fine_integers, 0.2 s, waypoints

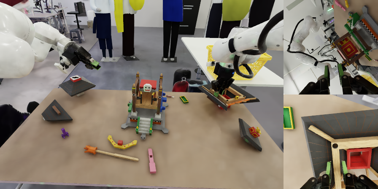R 619 -398 97, -1 0 -100, 38 -93 0, 25. L 565 239 267, -50 -83 -23, 46 -3 -89, 23. Camera -101 18 577, 82 1 -57, 3 -100 2
61943,-39776,9652,30822,6002,-103,2533,56506,23917,26741,-11091,-21370,18966,2293

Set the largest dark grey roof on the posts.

62053,-39767,9381,30826,6014,-51,2540,56506,23922,26743,-11092,-21374,18959,2310
